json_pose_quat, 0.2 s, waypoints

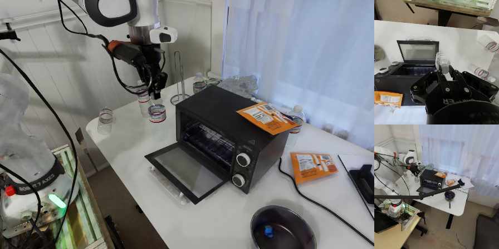R 393 -12 288, -3 0 -100, -14 99 1, 28. Camera 153 -582 632, 42 66 -62, 82 -57 -6
{"arm": {"position": [0.393, -0.012, 0.288], "rotation": [0.016, 0.068, -0.998, -0.003], "gripper": 0.028}}

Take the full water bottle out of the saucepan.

{"arm": {"position": [0.390, 0.060, 0.281], "rotation": [-0.002, 0.153, -0.988, 0.000], "gripper": 0.000}}
